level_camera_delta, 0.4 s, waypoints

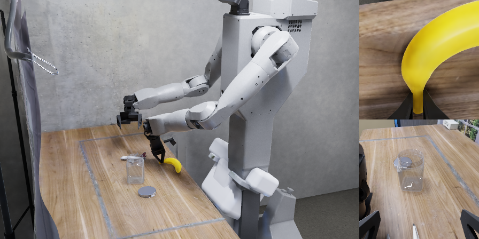R -267 771 1997, 10 35 -93, -99 0 -11, 88. L -99 950 1957, 25 97 5, 21 0 -98, 10. Camera 968, 0 34 94, 100 0 0

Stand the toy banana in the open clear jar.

R500500500500500500502 L473345458538490529490
